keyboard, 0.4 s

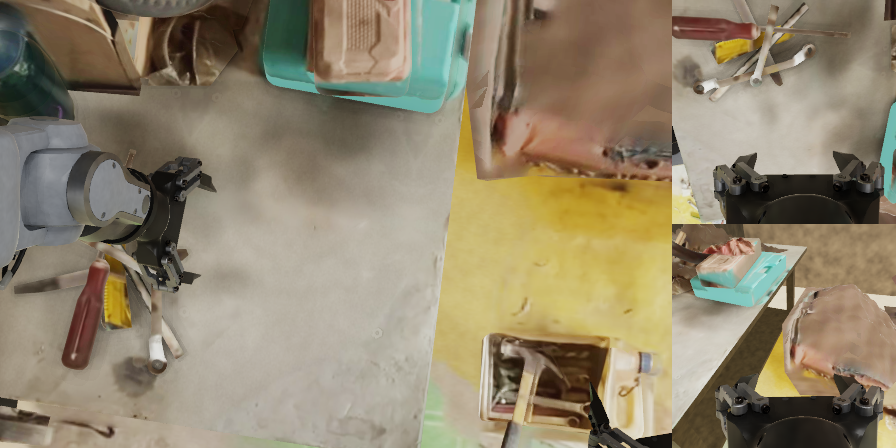R 312 1017 94, -11 58 81, 99 0 14, 90. L -140 1000 249, 30 95 10, 17 -16 97, 90. Camera 1165, 0 97 25, 100 0 0

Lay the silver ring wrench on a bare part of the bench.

L> a48 f26 s16 k2 e12 j12
